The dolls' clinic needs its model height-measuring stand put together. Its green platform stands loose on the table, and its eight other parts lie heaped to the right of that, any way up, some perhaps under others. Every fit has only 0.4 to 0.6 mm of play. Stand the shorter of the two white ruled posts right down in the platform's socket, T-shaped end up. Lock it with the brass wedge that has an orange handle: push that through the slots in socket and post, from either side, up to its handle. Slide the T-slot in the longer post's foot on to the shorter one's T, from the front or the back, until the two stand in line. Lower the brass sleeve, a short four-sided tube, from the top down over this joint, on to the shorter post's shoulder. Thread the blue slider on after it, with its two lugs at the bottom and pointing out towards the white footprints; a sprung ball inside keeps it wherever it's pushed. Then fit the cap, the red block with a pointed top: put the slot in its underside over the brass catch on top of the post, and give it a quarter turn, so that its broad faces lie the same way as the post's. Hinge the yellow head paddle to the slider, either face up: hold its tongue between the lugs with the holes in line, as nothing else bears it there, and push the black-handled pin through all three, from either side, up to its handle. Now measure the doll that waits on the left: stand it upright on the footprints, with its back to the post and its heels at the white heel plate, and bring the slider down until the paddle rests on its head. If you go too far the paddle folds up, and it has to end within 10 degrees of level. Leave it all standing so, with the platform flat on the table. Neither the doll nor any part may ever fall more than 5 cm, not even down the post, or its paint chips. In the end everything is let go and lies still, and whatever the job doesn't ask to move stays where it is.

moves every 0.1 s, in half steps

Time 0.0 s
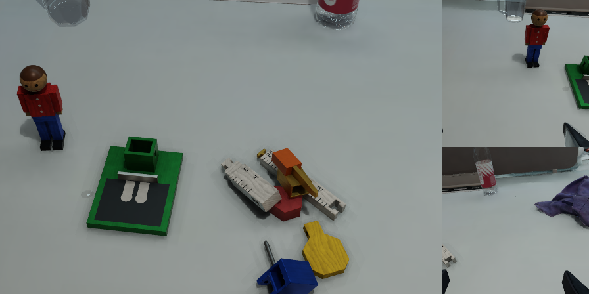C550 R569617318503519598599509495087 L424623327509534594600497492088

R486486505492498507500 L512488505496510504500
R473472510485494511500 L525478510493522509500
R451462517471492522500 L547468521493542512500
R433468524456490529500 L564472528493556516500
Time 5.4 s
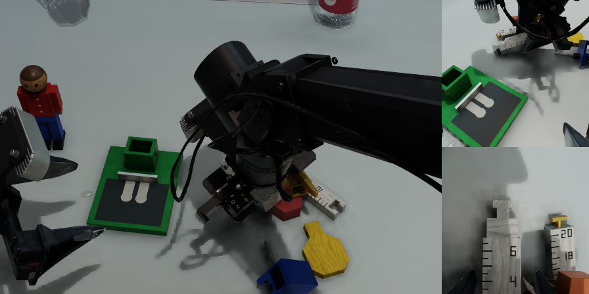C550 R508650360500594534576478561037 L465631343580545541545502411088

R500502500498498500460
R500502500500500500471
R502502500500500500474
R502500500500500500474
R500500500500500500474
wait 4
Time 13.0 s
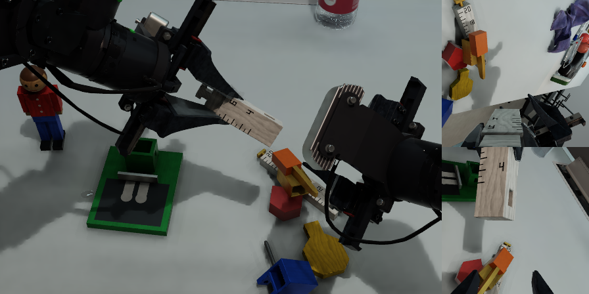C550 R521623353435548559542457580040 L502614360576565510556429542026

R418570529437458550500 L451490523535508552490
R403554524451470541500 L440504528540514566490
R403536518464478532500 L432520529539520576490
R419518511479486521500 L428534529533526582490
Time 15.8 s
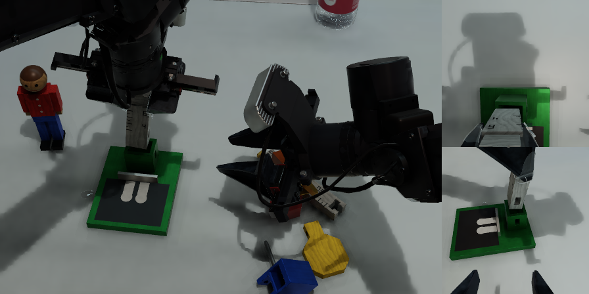C550 R498634360413541528531498595040 L476630374491594532598514486026

L502510498
L502510500
L502508500
L502506500
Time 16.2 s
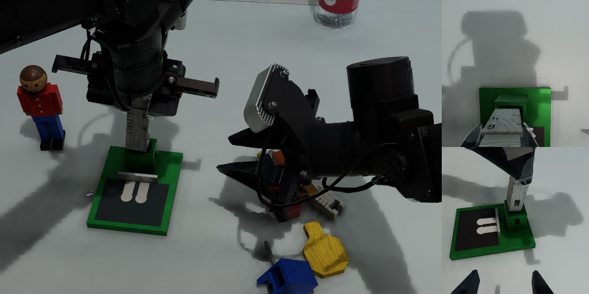C550 R498634360413541528531498595040 L476631374490594531598515486026

L502504500
hold
hold
hold
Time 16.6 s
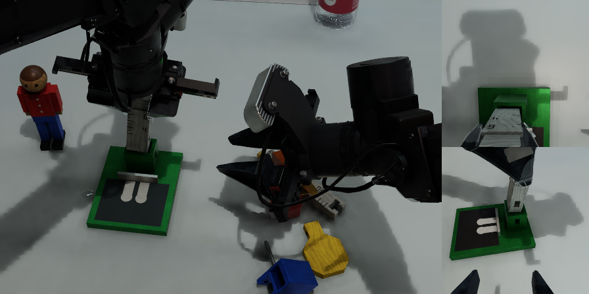C550 R498634360413541528531498595040 L476631374491595531598514486026

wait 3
L500502500
hold
L500504500
L500504500
L500504502498498500490
L500504500
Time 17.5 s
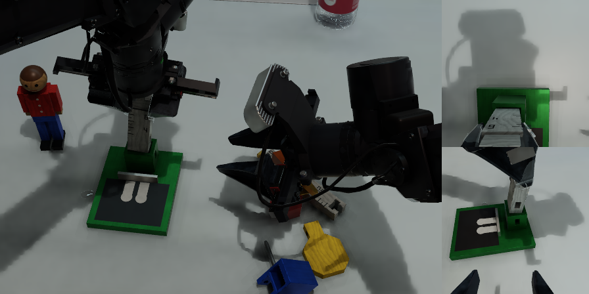C550 R498634360413541528531498595040 L476631374492595531598513486026

L502506498
L502504498
L502504498
L504502496
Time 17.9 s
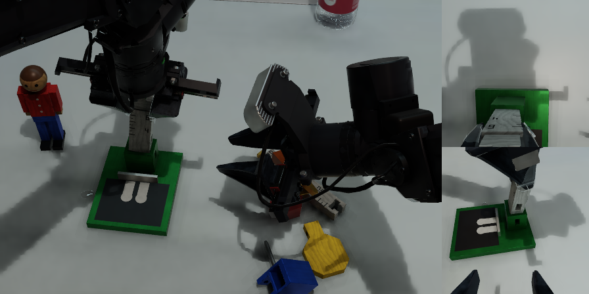C550 R498634360413541528531498595040 L476632375491595530598513486026

L506502496
L504502496498500496490
L502502496497500492490
L500502496497500490490
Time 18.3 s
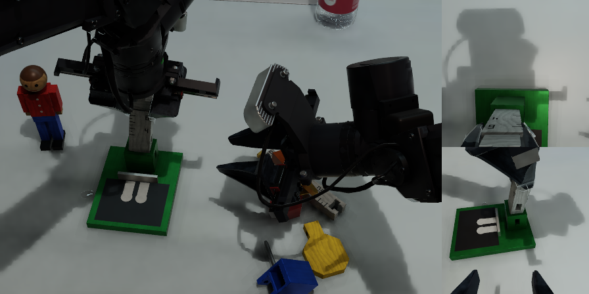C550 R498634360413541528531498595040 L476632375493595530598512486026

L500502498497500488490
L500502498497500488490
L500502496497500490490
L500502498497500490490
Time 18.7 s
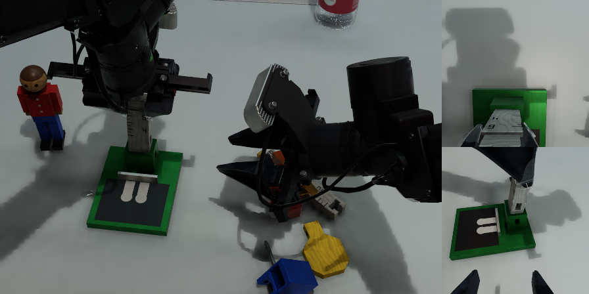C550 R498634360413541528531498595040 L475632375499596529599506487026

L500502498497500492490
L502502498498500494490
L502500500
L502500504
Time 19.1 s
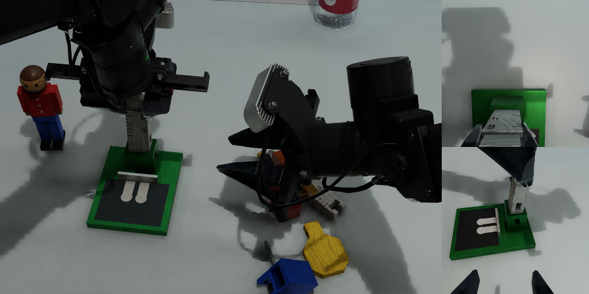C550 R498634360413541528531498595040 L475632375500596529599504487026

L502500506
L504502504502502498490
L504502500506502498490
L504502500510502497490
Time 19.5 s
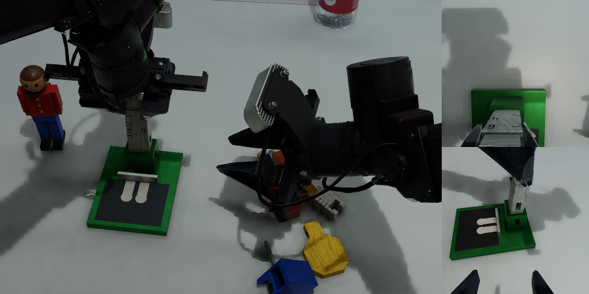C550 R498634360413541528531498595040 L475632375502595530599502487026

L502502500510500497490
L502504500510500499490
L502506498512500499490
L502506498512500499490
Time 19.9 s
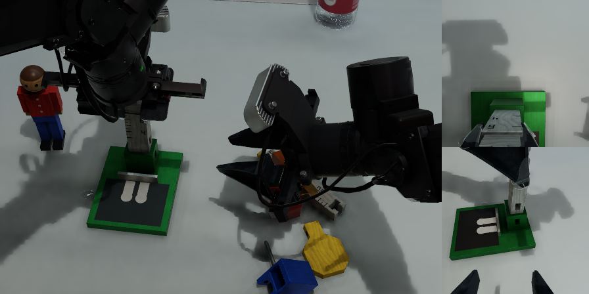C550 R498634360413541528531498595040 L475632374503593536599502487026

L502508498512500499490
L502508498510500497490
L502506498510500497490
L502510498508500499490
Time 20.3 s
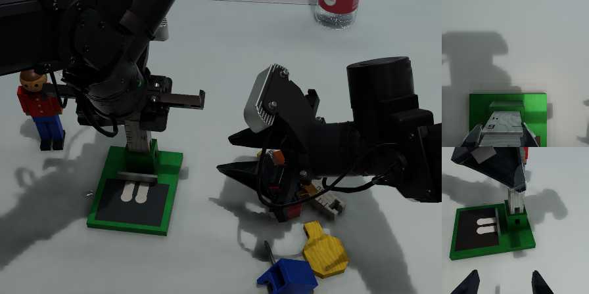C550 R498634360413541528531498595040 L475634373503591541599502487026

L502510500
L502504500
L502504500
L502508500
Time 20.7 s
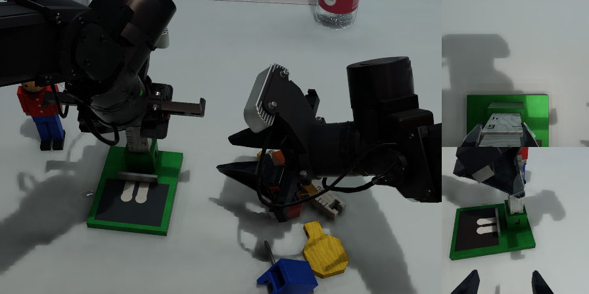C550 R498634360413541528531498595040 L475636373503590543599502487026

L502508500
L502510500
L502512502
L502512502
